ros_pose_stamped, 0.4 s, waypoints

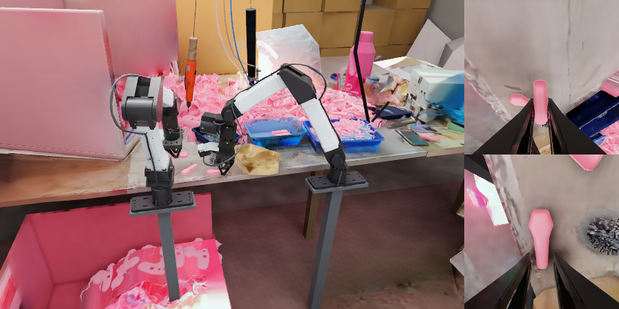R 151 79 15, 1 12 -99, 99 -17 -1, 34. L 221 248 66, 24 -7 -97, 96 -15 24, 22. Camera -950 274 727, 85 -18 -50, -20 -98 0
right_pose: {position: {x: 0.1512, y: 0.0789, z: 0.0149}, orientation: {x: -0.763, y: -0.643, z: -0.046, w: 0.043}}
right_gripper: {position: 0.0343}
left_pose: {position: {x: 0.2212, y: 0.2483, z: 0.0658}, orientation: {x: 0.756, y: 0.643, z: 0.066, w: 0.105}}
left_gripper: {position: 0.0222}

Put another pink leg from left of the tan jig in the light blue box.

right_pose: {position: {x: 0.1512, y: 0.0789, z: 0.0189}, orientation: {x: -0.762, y: -0.644, z: -0.046, w: 0.044}}
right_gripper: {position: 0.0000}
left_pose: {position: {x: 0.2209, y: 0.2485, z: 0.0657}, orientation: {x: 0.757, y: 0.642, z: 0.068, w: 0.104}}
left_gripper: {position: 0.0000}
